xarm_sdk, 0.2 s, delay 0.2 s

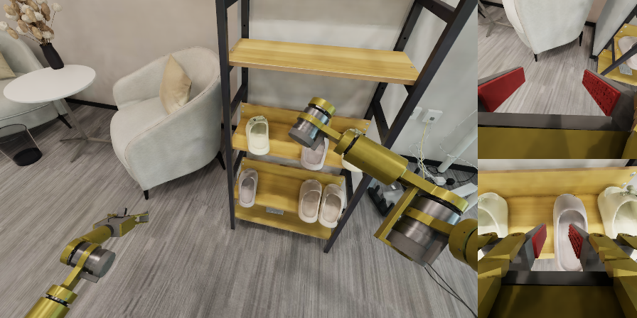R 744 -275 797, 63 -22 -74, -32 -95 0, 36. L 565 410 538, 74 -1 -67, 0 -100 1, 83. Base. Camera 61 -1 1341, 71 -1 -70, -1 -100 0
right.set_servo_cartesian([743.6, -275.1, 797.0, 179.7, -42.2, -18.5])
right.set_gripper_position(365)
left.set_servo_cartesian([565.2, 409.7, 538.4, 179.2, -47.7, 0.5])
left.set_gripper_position(850)
base.move(0.0, 0.0, 0.0)

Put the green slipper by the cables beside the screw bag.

right.set_servo_cartesian([738.6, -297.1, 793.2, 179.7, -41.5, -18.4])
right.set_gripper_position(387)
left.set_servo_cartesian([565.2, 409.8, 538.4, 179.3, -47.6, 0.4])
base.move(0.0, 0.0, 0.1)
